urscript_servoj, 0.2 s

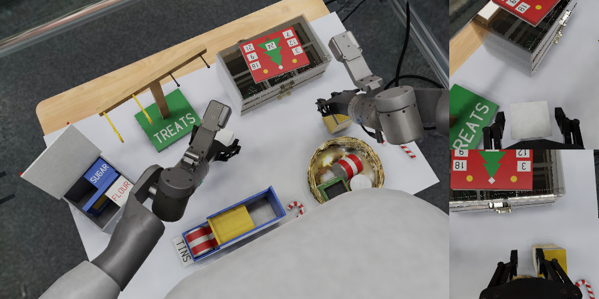R joints 24 75 -75 -112 94 10 -38, 343 -321 138, 50 -1 -87, -2 -100 0, 26. L joints -27 21 74 -82 -41 27 10, 387 -85 88, 43 -56 -71, -79 -61 0, 71. Camera 123 31 1012, 24 -12 -96, -44 -90 0
servoj([0.4190, 1.3024, -1.3009, -1.9504, 1.6426, 0.1704, -0.6568]) # right
rq_move(162) # right
servoj([-0.4678, 0.3684, 1.2838, -1.4344, -0.7156, 0.4772, 0.1666]) # left
rq_move(4) # left

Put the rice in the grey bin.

servoj([0.3955, 1.3662, -1.3116, -1.9774, 1.6356, 0.1447, -0.6235]) # right
rq_move(164) # right
rq_move(0) # left
